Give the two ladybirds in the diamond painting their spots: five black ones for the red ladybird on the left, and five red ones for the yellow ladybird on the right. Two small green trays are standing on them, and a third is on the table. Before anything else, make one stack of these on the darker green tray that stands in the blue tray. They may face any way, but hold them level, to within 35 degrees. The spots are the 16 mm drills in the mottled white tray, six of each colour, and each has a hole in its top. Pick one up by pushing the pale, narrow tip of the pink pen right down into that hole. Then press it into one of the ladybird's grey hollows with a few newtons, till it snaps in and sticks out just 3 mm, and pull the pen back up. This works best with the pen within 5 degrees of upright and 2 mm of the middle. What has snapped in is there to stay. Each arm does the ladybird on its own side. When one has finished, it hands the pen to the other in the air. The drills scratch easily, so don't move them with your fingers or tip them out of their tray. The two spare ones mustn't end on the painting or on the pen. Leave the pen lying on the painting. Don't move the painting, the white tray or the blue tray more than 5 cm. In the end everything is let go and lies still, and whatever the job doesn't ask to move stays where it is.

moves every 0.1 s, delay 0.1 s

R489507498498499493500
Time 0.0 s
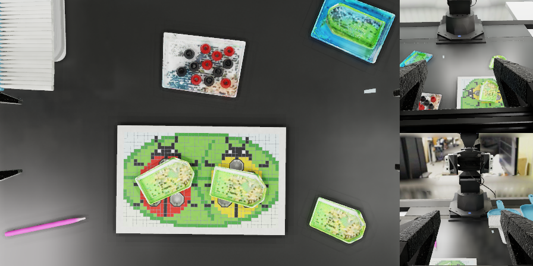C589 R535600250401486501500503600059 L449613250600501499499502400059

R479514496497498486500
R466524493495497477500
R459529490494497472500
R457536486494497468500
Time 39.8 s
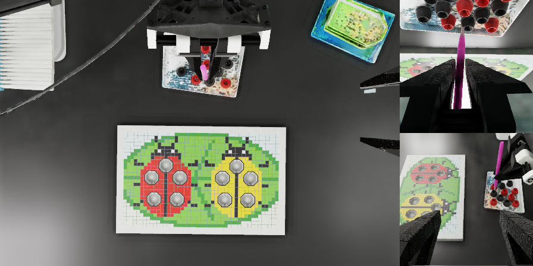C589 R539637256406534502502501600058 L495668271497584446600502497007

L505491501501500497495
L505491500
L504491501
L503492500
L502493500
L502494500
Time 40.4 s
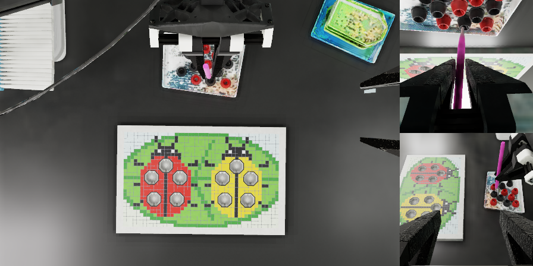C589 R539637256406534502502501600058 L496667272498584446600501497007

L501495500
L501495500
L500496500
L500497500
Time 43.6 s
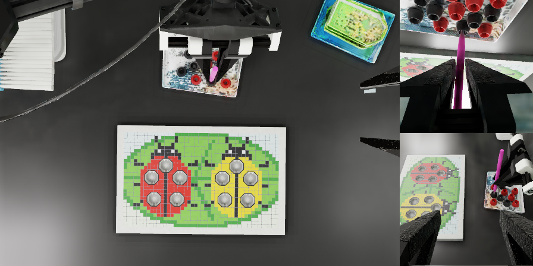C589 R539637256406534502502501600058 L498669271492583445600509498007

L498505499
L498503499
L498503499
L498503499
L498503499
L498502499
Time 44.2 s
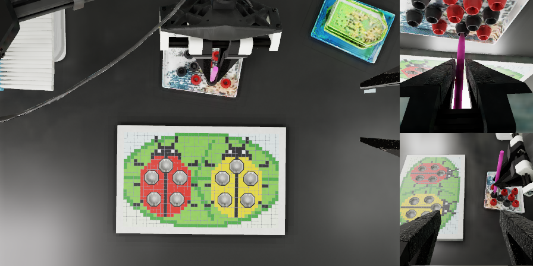C589 R539637256406534502502501600058 L498670271492583445600508497007

L498502499
L498503499
L499501499
L499501499
L499501499
L499501499
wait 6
L500496499
L501490500501500499495
L500487500
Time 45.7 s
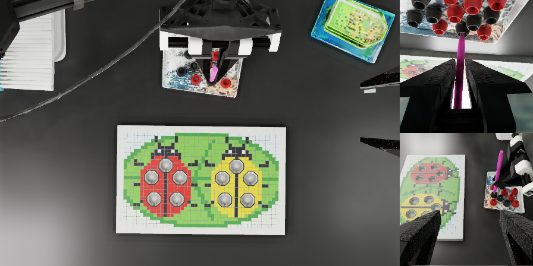C589 R539637256406534502502501600058 L497670271491583445600508497007

L501482500
L498476495
L497470490501499497495
L489472474500499497495
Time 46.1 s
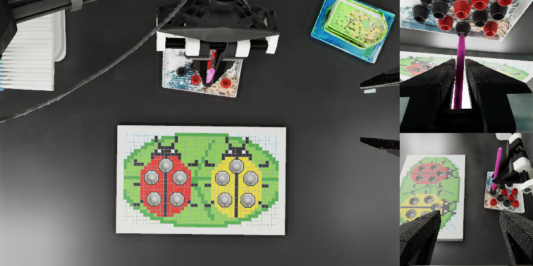C589 R539637256406534502502501600058 L496667269490583446599510496007

L483479460500499497495
L477485447
L473488440
L475489445499498498495
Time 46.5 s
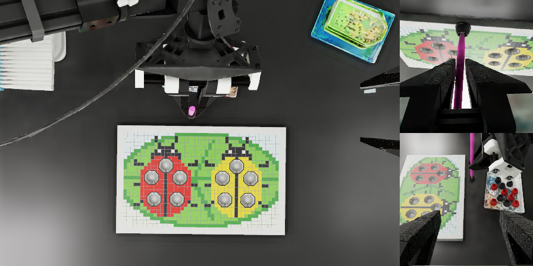C589 R539637256406534502502501600058 L487664253490583446599509496007

L478491453
L486497471
L494503484
L500502495
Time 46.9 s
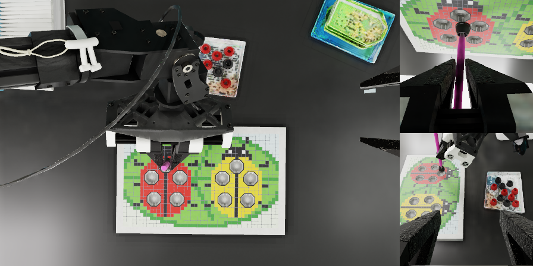C589 R539637256406534502502501600058 L481665240490583445599509496007

L502497499
L503494500
L503494500
L504493500
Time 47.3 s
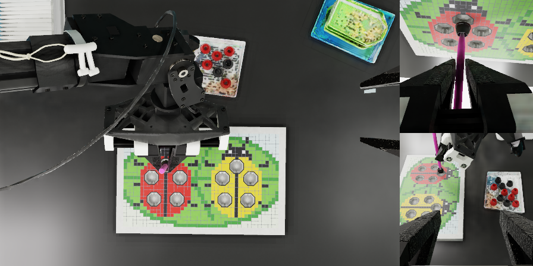C589 R539637256406534502502501600058 L481666240491583445600509497007

L503493500
L503494500
L503495501
L502497501
hold
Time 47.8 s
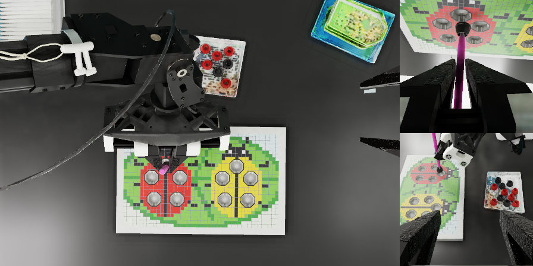C589 R539637256406534502502501600058 L481665239492583445600508497007

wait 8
L498503501501501502495
L497507502501502503495
L497508501
L498508501
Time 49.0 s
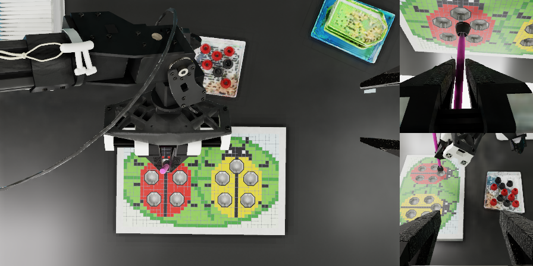C589 R539637256406534502502501600058 L481664240491584446600508496007

L498508501
L497508501
L498508500
L498506500
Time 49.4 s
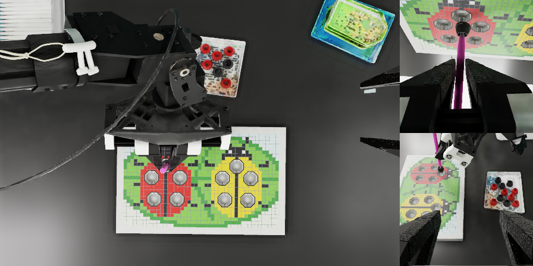C589 R539637256406534502502501600058 L481665240490583446599509496007

L499503500
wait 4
L499501499
L499502499
L499503499
L498504499499500501495
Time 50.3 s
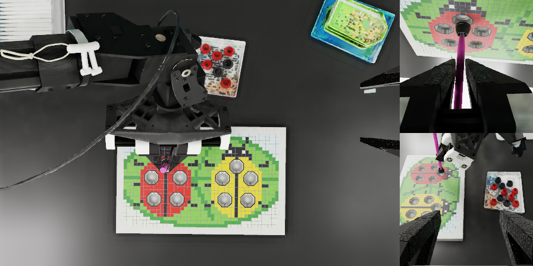C589 R539637256406534502502501600058 L481666240490584446599510496007

L498506498
L498508499
L499508499
L498508499499500501495
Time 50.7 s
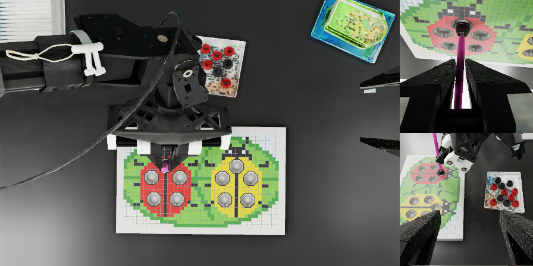C589 R539637256406534502502501600058 L481668240489583445599510496007

L497509499
L497509500500500502495
L497507500
L497505500
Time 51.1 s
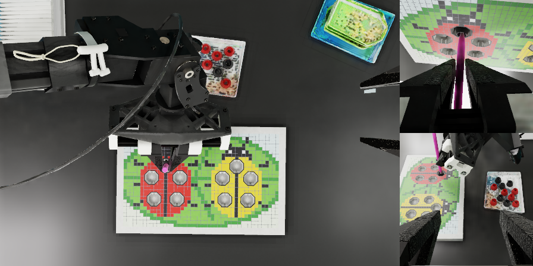C589 R539637256406534502502501600058 L481670240489583445599511496007

L498504500
L498504500
L497505500
L498504500
L498504500
L498504500
L498504499
L498504500
L498504500
L498504500
L498504500
L499498500500500500495
L500491500500501498495
L500487500
L500483500501500498495
L502478506
L503474512
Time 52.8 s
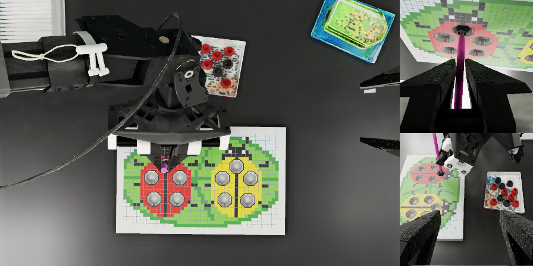C589 R539637256406534502502501600058 L480668240488583445599512495007

L508478531500499497495
L513482548500498496495
L516487564500497496495
L515493571
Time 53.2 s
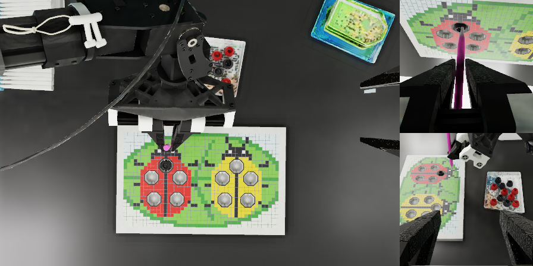C589 R539637256406534502502501600058 L483664252490583445599509496007

L513496564
L512497556
L508501536
L506505522
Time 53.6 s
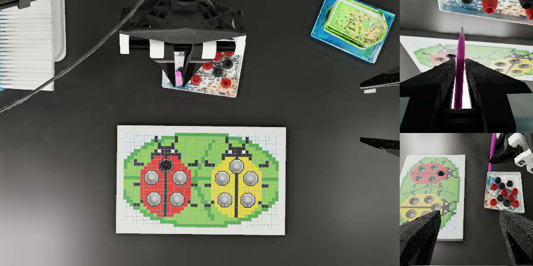C589 R539637256406534502502501600058 L486665272491583445600509497007

L504502509
L503498504
L503494503
L502494503
